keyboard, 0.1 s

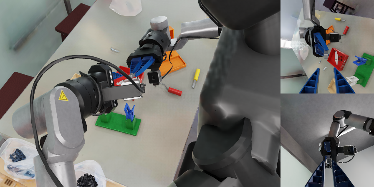R -17 643 520, -35 -26 -90, 88 -41 -23, 12. L -56 595 452, 44 56 70, 17 72 -68, 25. Camera 937, 0 82 57, 100 0 0

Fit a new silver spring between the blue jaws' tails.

R> a1 r2 s2 k1 x12
